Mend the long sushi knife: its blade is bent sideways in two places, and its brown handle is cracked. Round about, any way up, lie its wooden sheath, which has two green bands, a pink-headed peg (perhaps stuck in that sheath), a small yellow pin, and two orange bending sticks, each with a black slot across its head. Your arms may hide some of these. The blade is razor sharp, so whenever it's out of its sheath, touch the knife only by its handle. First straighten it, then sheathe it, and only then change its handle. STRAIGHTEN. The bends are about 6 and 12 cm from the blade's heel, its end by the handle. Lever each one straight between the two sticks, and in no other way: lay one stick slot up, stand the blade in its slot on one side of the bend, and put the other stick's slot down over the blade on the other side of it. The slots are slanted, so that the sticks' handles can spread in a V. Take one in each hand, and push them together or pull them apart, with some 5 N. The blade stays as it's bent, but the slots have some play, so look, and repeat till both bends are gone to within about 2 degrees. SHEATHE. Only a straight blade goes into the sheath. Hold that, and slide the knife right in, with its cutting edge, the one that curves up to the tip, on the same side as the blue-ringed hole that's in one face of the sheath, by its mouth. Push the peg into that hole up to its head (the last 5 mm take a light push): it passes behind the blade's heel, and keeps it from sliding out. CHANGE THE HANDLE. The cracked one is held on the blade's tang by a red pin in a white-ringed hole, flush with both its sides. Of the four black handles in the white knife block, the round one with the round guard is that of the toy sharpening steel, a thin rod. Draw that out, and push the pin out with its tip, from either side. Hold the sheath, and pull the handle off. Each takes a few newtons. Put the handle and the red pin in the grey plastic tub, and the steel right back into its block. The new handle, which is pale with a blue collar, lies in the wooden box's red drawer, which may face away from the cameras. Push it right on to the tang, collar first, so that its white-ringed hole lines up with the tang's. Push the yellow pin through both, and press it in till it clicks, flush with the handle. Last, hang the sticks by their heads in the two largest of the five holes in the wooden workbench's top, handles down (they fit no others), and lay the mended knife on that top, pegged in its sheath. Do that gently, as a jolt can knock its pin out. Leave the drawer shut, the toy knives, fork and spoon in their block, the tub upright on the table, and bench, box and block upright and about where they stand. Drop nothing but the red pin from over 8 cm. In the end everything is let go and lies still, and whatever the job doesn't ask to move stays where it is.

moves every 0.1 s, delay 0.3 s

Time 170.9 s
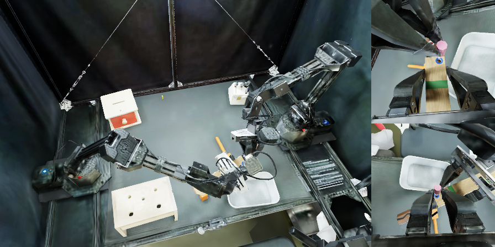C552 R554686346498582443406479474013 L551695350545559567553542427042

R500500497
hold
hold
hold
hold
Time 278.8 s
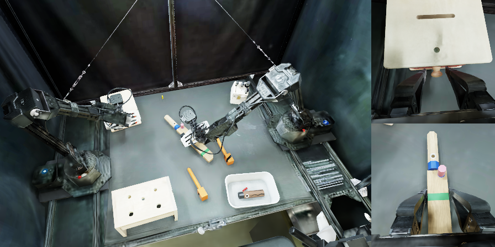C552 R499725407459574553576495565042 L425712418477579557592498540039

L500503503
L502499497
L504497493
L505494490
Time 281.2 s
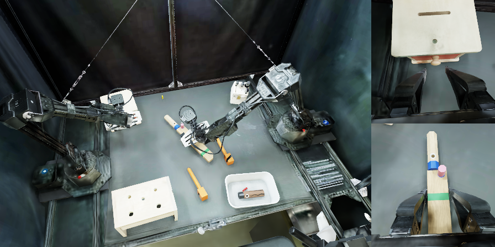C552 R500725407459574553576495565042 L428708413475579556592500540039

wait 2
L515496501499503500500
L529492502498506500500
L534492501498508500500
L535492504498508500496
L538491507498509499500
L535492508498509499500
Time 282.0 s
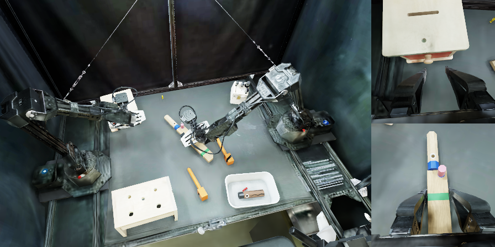C552 R500725407459574553576495565042 L432707413477579556593500537039

L533495516497510499500
L531498524497510499500
L528499528497509499500
L523500534497508498493
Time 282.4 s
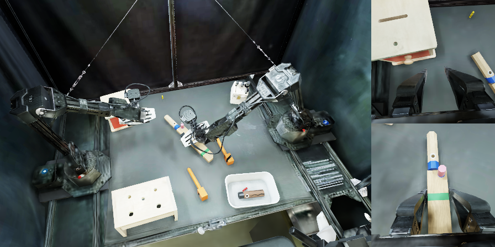C552 R500725407459574553576495565042 L446704416484581556597502525036

L521501537497509498493
L520501538498509498500
L518502539498509498500
L517502540498509498500
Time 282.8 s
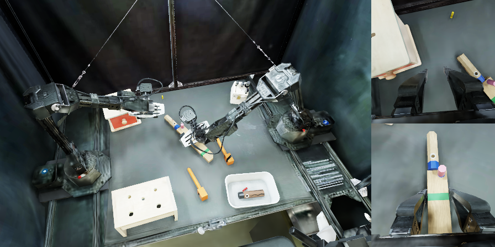C552 R500725407459574553576495565042 L457705425491584554599504511032

L513502538498507497500
L511503539498507497500
L510504541498507497500
L507502535499505497500
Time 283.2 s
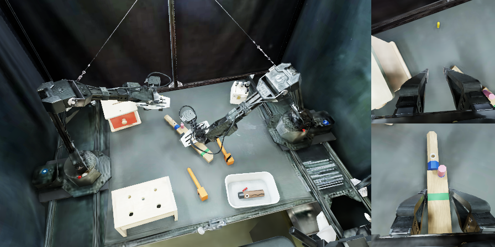C552 R500725407459574553576495565042 L463707437497586552600504498030

L504502534499505497495
L504501534499505497495
L502501533500504497500
L500497524501501497500
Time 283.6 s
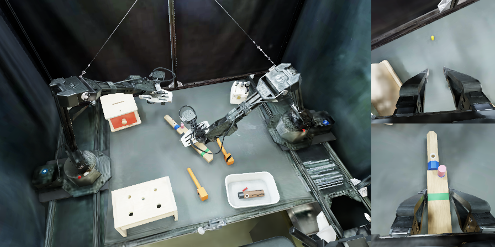C552 R500725407459574553576495565042 L466710447502587549599504489030

L501496520501501497500
L501496519501502497500
L501495520501502497500
L499495518
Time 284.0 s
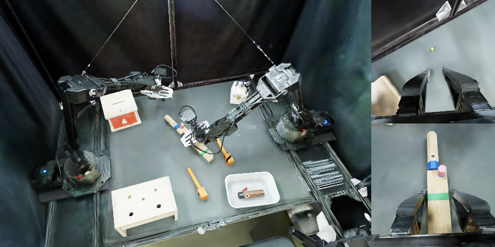C552 R500725407459574553576495565042 L468714456506589546598503482025

L499494516501501497500
L500494515
L500493515501500498500
L500492515501500498500
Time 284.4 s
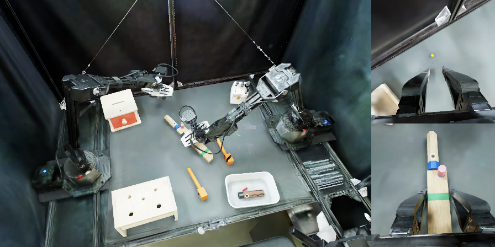C552 R500725407459574553576495565042 L468715461507589545598503479025

L498492514
L498491511502500497500
L498491509502499497500
L498492507502499498500
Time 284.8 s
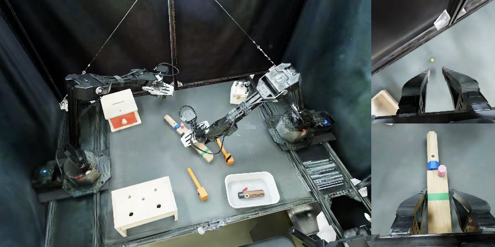C552 R500725407459574553576495565042 L469716463508590544597502476025

L498491507502499498500
L498490507502499498500
L499489507502499498500
L499491506502499498500
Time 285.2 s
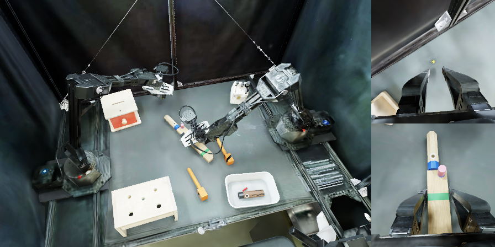C552 R500725407459574553576495565042 L469716464509590543597502476025

L500492503
L500493502
L500494501
L500497500
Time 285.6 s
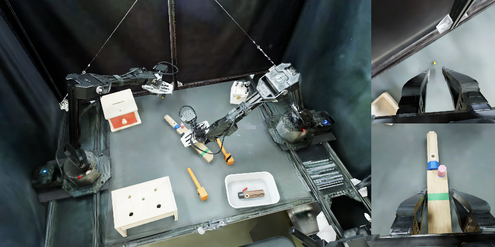C552 R500725407459574553576495565042 L468716465509589544597502477025

hold
hold
hold
hold
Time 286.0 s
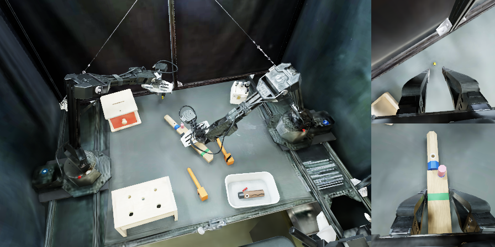C552 R500725407459574553576495565042 L468714466510589545597501477025

hold
L500504502
L500511503
L500514505
L500517505
L501515504
L502514503
L501514503
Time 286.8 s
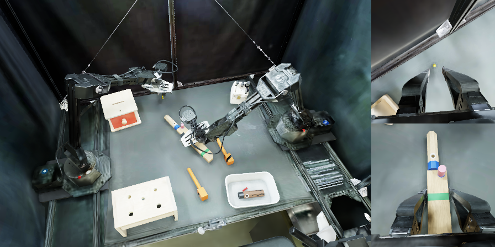C552 R500725407459574553576495565042 L469715467511588546597500477025

L500514503
L501514502
L500512502
L500509501
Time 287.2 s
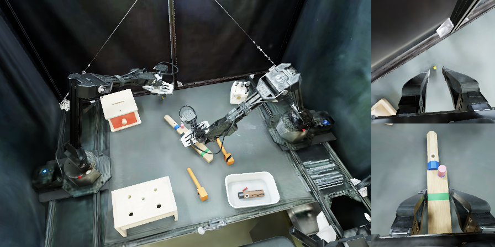C552 R500725407459574553576495565042 L469718468511588546597501476025

L499507501
L500507501
L500507501
L500506501
